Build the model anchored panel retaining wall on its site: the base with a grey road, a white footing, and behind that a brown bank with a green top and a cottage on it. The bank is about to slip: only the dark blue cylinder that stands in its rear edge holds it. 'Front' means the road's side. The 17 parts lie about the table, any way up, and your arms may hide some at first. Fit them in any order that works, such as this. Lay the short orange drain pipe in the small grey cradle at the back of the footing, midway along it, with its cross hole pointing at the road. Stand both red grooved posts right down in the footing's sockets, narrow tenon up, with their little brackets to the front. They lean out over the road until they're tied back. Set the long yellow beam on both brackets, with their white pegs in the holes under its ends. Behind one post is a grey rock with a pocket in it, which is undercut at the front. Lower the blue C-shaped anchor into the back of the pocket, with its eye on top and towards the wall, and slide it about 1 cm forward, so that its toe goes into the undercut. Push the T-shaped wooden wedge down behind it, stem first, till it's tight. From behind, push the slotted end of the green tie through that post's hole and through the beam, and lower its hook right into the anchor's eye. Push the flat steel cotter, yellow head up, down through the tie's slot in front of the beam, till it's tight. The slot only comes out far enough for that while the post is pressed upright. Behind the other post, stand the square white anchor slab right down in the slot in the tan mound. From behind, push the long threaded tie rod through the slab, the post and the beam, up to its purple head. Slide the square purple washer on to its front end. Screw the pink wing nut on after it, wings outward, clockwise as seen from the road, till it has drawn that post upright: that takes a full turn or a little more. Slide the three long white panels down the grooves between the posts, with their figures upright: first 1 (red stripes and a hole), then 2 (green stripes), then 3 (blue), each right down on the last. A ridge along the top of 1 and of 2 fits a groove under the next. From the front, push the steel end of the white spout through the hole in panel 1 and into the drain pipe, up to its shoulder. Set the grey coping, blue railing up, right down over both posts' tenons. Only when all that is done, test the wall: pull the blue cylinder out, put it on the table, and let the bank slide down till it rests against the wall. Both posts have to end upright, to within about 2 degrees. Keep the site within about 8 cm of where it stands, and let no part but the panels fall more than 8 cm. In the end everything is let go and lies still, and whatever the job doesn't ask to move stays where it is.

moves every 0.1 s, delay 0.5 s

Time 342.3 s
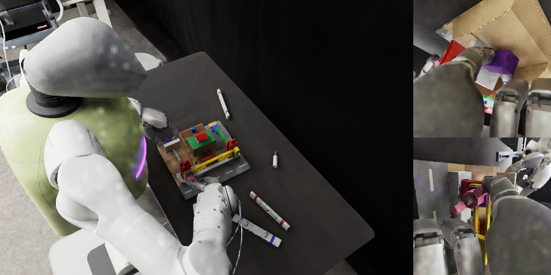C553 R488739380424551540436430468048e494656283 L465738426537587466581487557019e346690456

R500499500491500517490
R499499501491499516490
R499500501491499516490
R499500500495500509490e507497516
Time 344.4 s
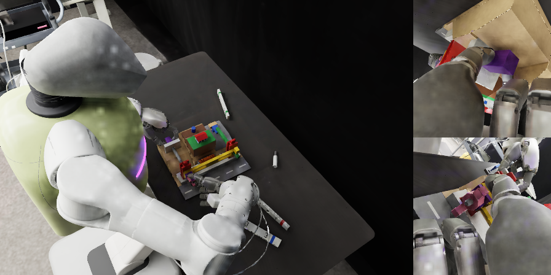C553 R488738380405513530485401493059e502660299 L465738426537587466581487557019e346690456

R501500501509501485500
R500500501508500485500
R500500501508500485500
R501500501509500485500
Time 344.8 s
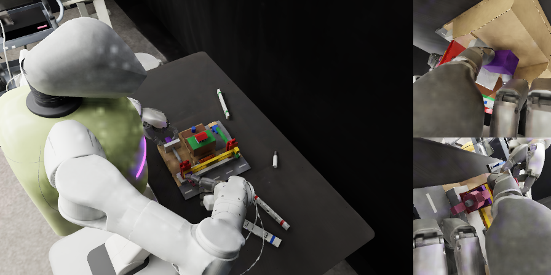C553 R488739380409527531467407484062e501657294 L465738426537587466581487557019e346690456

R500500501508500485500
R500500501508500485500
R500500501509500485500
R500500501508500485500
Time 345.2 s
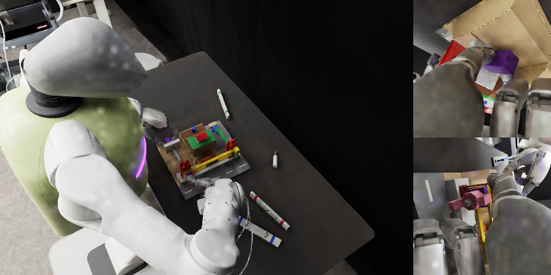C553 R488739381417543536446420472062e498655288 L465738426537587466581487557019e346690456

R500500501508500485500
R499500501509500485496
R499500500508500485500
R500500500508500485489
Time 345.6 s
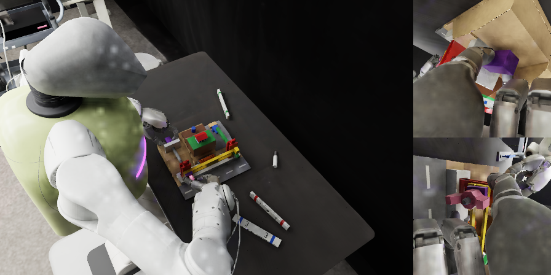C553 R488738382429556542430439463062e494655283 L465738426537587466581487557019e346690456

R500500501509500485491
R499500501508500484488
R499500501508500485491e494507495
R499500501508500485487e494508496
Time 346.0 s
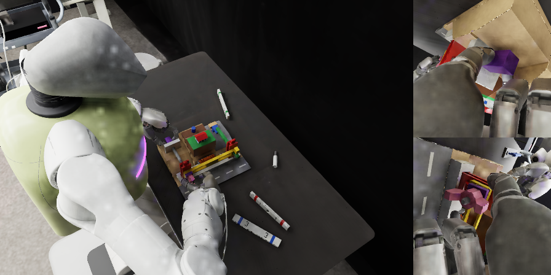C553 R488738382443565550418462457061e492655280 L465738426537587466581487557019e346690456

R499500500508500485492
R499500500505500492465
R500501500501500498469
R500500500500500500483
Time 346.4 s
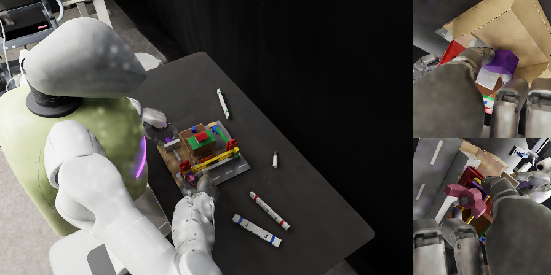C553 R488738383459570558412488453044e490656278 L465738426537587466581487557019e346690456

R500500500500501500483
R500500500500500500483
hold
hold
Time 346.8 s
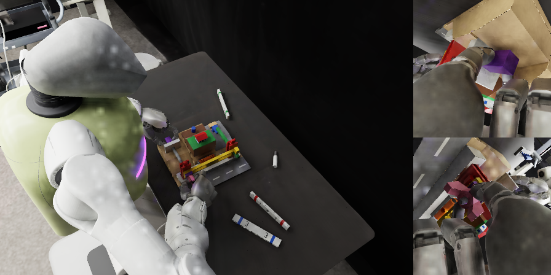C553 R488738383470570565412506453020e489658277 L465738426537587466581487557019e346690456

hold
hold
R500500500498501504490
R501500500496502507490
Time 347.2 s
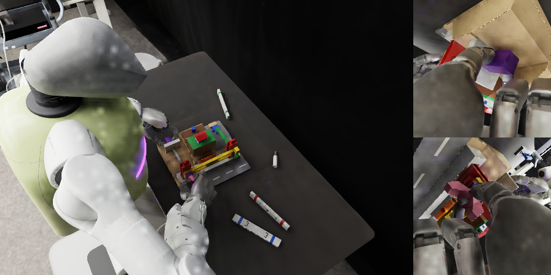C553 R488738383471570565412506453020e489658277 L465738426537587466581487557019e346690456

R501500500495502508490
R501500500495502508490
R501500500493501511490
R500500500491500515490
R500500501491500516490
R501500501491500516490
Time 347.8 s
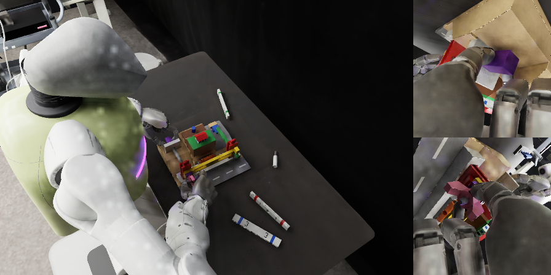C553 R488738383467571562411498454020e489658277 L465738426537587466581487557019e346690456

R501500500491500516490
R500500500491500516490
R500500500491500516490
R500500500491500516490
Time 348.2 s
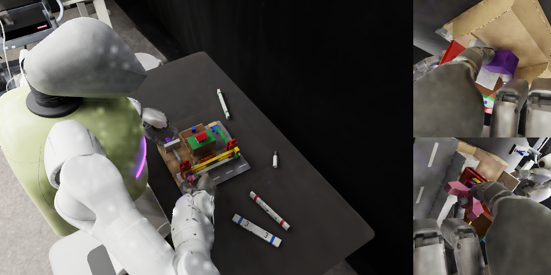C553 R488738383454570555413476457020e490656278 L465738426537587466581487557019e346690456

R500501500491500516490
R500501500491500516490
R500501500491500516490
R500500501491500516490e506509512
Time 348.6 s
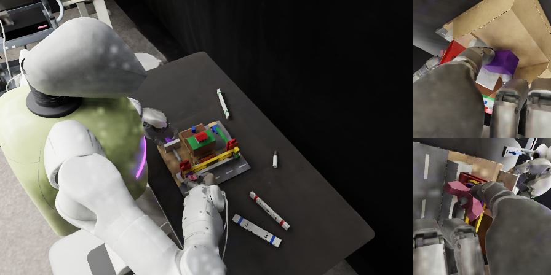C553 R488738383437563546422450462020e492656281 L465738426537587466581487557019e346690456

R500500500491499516490e506509513
R500501500491500517490
R500501500491500517490
R500501500491499516490
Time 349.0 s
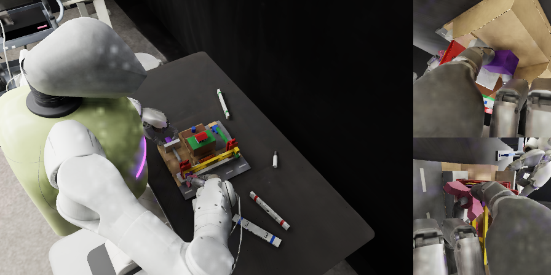C553 R488738383423550539438428470020e496657285 L465738426537587466581487557019e346690456

R499500500491499516490
R499500500491500516490
R499500500491500517490e510498526
R500500500500500500490
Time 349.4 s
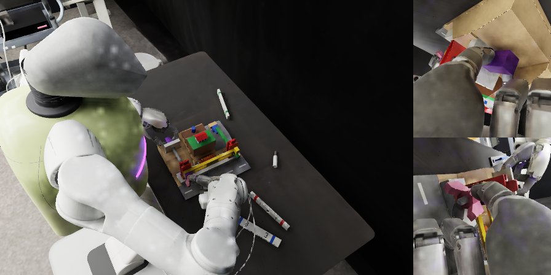C553 R488738383412534533458411481020e498660292 L465738426537587466581487557019e346690456

R500500500500500500490
R500500500498501505490
hold
hold
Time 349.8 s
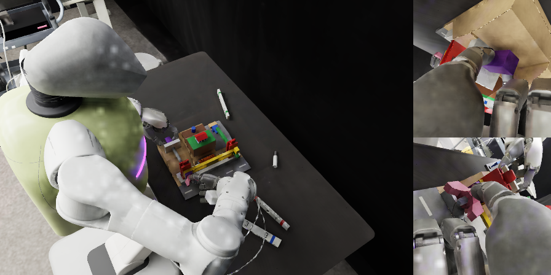C553 R488739383406516530482402494020e501662299 L465738426537587466581487557019e346690456

hold
R500500500500500500514
R500500500500500500508
R500500500500500500506
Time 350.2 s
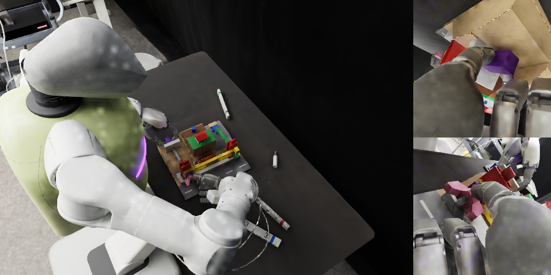C553 R488739383406513530485401495020e503661302 L465738426537587466581487557019e346690456

hold
hold
hold
R500500499500500500510
R500500497500500500510
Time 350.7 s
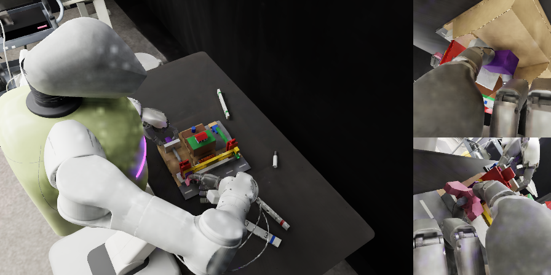C553 R488739383406513530485401495024e503661302 L465738426537587466581487557019e346690456

R505499497500500500506
R511499498e506489510
R514498498e508486514
R514497499
R513498499
R513499498
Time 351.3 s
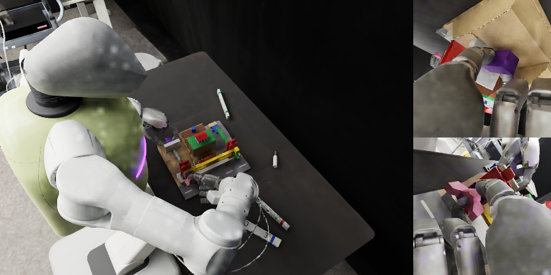C553 R488739383406513530485401495032e503660302 L465738426537587466581487557019e346690456

R516488496500496494494e505481505
R519477495500492487494e505469501
R521472495501490484500
R521474493500490484500
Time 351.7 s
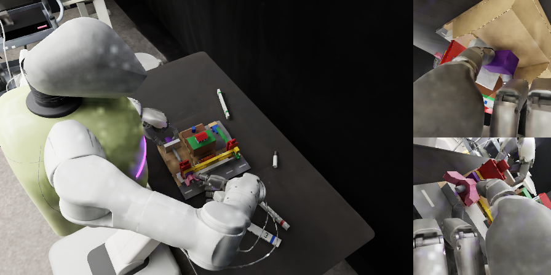C553 R494738382406513530485401495032e505656305 L465738426537587466581487557019e346690456

R521474494500491484500
R521474494500491484500e498470497
R520473494500491485500e498468499
R520473495501490485500
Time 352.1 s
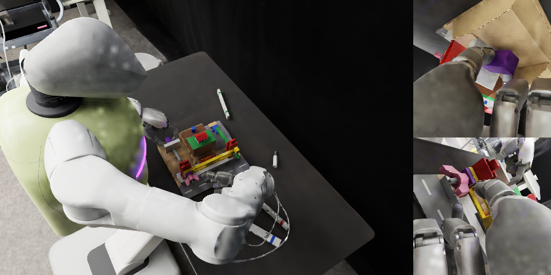C553 R501731380406524523473404493029e506649306 L465738426537587466581487557019e346690456

R511485496501494491500
R503496499
hold
hold
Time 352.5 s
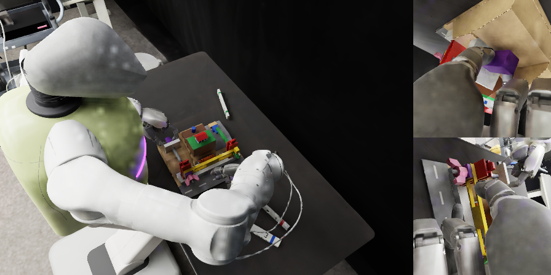C553 R510720377412546510453413488029e505639303 L465738426537587466581487557019e346690456

hold
L500500500501500500514
L500500500501500500509
L500500500500500500507
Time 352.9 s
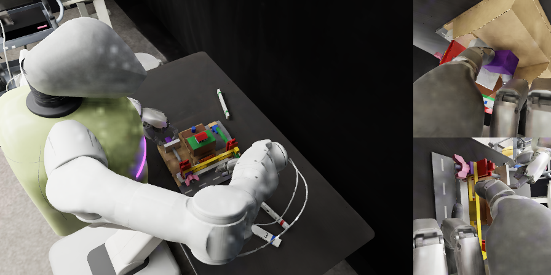C553 R513715376417555504445418484029e504633302 L465738426537587466581487557019e346690456

hold
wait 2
L499500501500500500511
L498500502500500500511
L497492501500500500505
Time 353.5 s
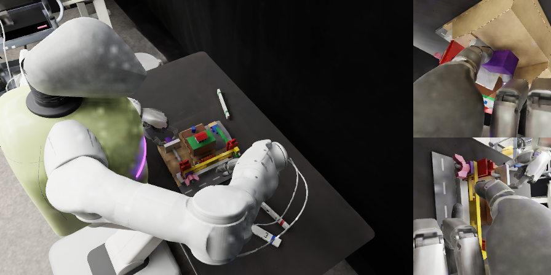C553 R513715376417555504445418484029e504633302 L465738426537587467581487557023e346690456

L497483500
L496480501
L496480501
L498489501
L499498501
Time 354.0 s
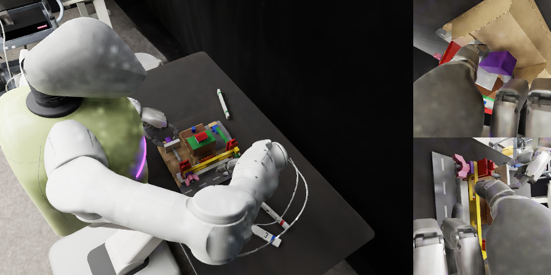C553 R513715376417555504445418484029e504633302 L464737426537587467581487557032e346689457

hold
hold
hold
hold
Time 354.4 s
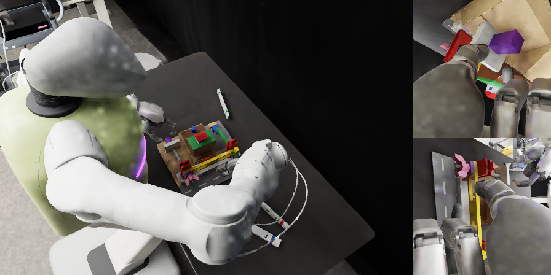C553 R513715376417555504445418484029e504633302 L463729426537587467581487557032e344686459

Re500500500
R500502500500499499500e500502500
R500506500500497497500e500505499
R500509500500496496500e501507499
R500511500501495495500e501509499
R501513500501494494500e500511498
R502514501502493493500e500513498
R502515501502492492500e500514498
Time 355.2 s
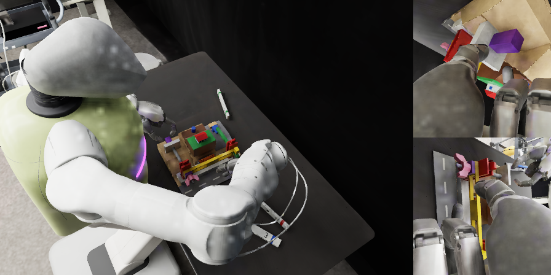C553 R514716376418557503444419483029e505634302 L463729427537587467581487557032e344686459

R503516501502492491500e500515497
R505517501502492490500e499516496
R507517501503491489500e498517496
R509516502503491488500e497517495
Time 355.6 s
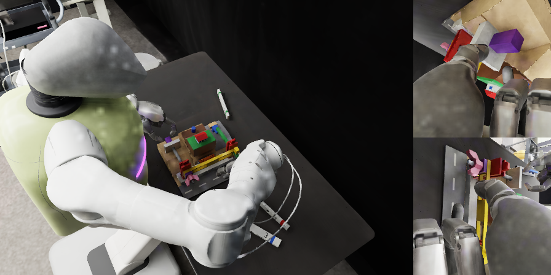C553 R514721376423564497439424477029e505638301 L463729427537587467581487557032e344686459

R511515502503492487500e497518495
R513514501503492487500e496518494
R514512500503492487500e495517493
R515511500503492486500e494517493
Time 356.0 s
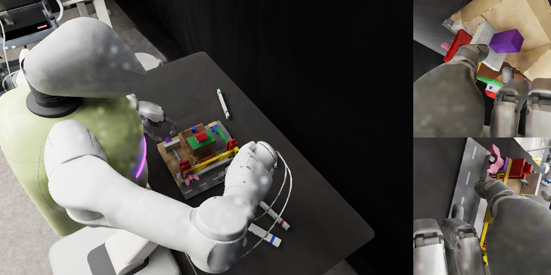C553 R516728377434575490432435466029e504645300 L463729427537587467581487557032e344686459

R517510499503492486500e494516493
R518508498502493486500e493516493
R519506497501494486500e493515493
R519505496501494486500e493513492
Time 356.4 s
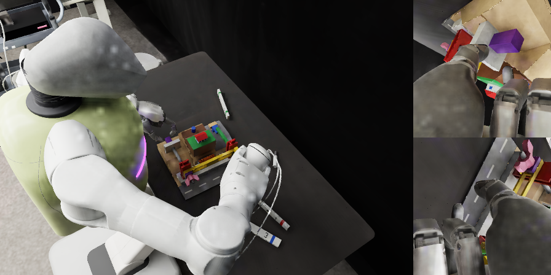C553 R522734378452587486425452455029e503652298 L463729427537587467581487557032e344686459

R519503495501494486500e492512492
R519502494500495487500e492511492
R518501493499496488500e493510493
R516499492499496488500e493509493
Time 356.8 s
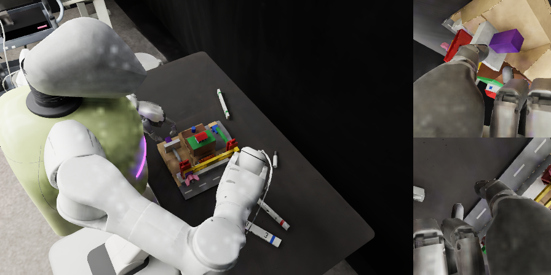C553 R530737377474595485422470444029e500659295 L463729427537587467581487557032e344686459

R515499492499496489500e493507493
R514499493499497491500e494506494
R511498494499498493500e495505495
R509498495499498494500e496504496
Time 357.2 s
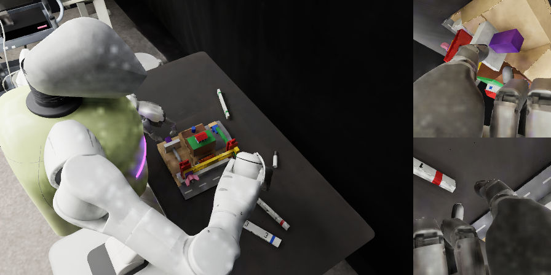C553 R539739375496599484423487438029e497664292 L463729427537587467581487557032e344686459

R506499496499499496500e497503497
R503499497500500498500e498501498
Re499500499
hold
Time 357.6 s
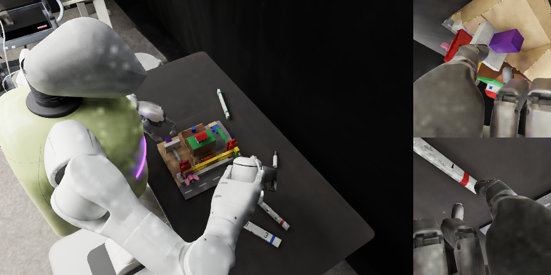C553 R545738372512598482425498434029e495667289 L463729427537587467581487557032e344686459

hold
hold
hold
R501506499
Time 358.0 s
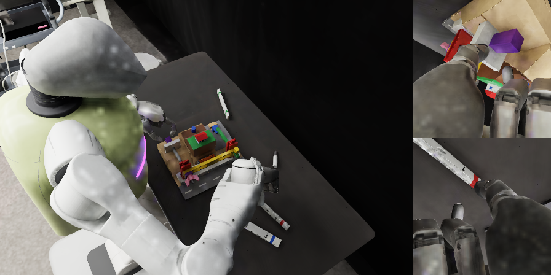C553 R547737370517597482426501433029e494668288 L463729427537587467581487557032e344686459

R501512499
R500513499
R501512499
R501513499500499500500
R500512499e504497504
R500512499e505496504
R503511499
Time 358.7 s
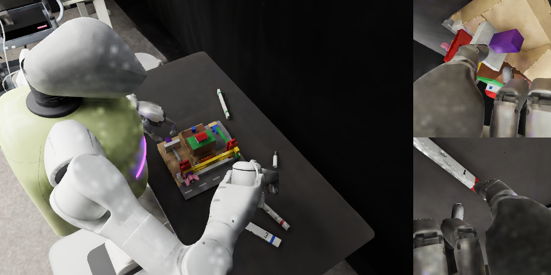C553 R548740370518597482426501433029e493669289 L463729427537587467581487557032e344686459

R501510500500500500491
R500508500499500500491
R500507500499500500493
R500506500
